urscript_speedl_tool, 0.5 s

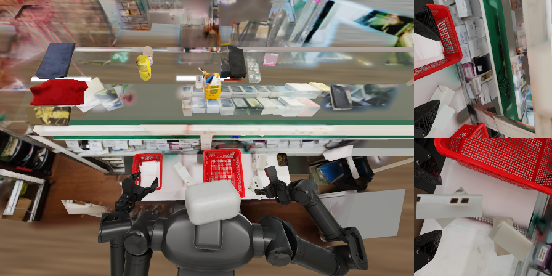R 330 1146 179, -9 96 26, 95 0 32, 74. L -314 1050 237, 26 56 78, 95 -1 -31, 92. Camera 1280, 0 92 40, 100 0 0

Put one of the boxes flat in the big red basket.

speedl(in_tool([-0.002, -0.005, 0.006, 0.00, -0.03, 0.00]), a=5) # right
rq_move(54) # right
speedl(in_tool([0.000, 0.000, 0.000, 0.00, 0.00, 0.00]), a=5) # left
rq_move(0) # left
